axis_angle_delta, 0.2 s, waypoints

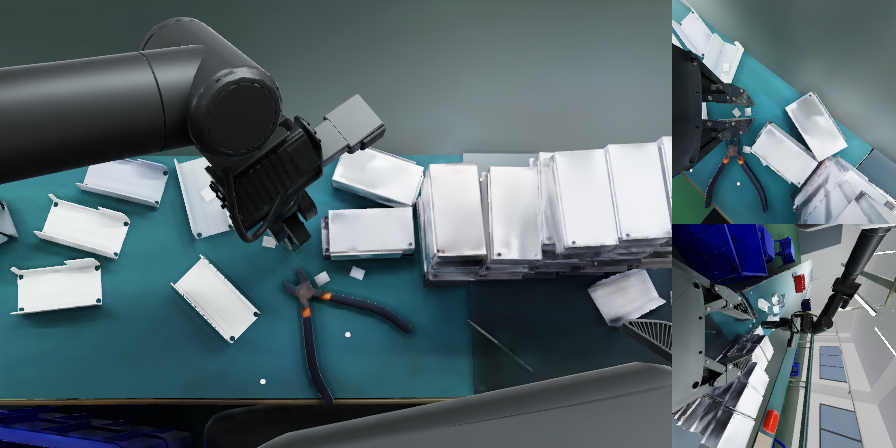R 149 -213 191, 68 68 -26, 71 -71 0, 69. L 339 77 13, 0 0 -100, -84 -54 0, 26. Camera 148 35 836, 22 -2 -97, -11 -99 0

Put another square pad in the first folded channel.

right position: 0.0 0.0 0.0; gripper: 7.0
left position: 0.0 0.0 0.2; rotation: -0.04 -0.61 -0.79 0.1; gripper: 2.4
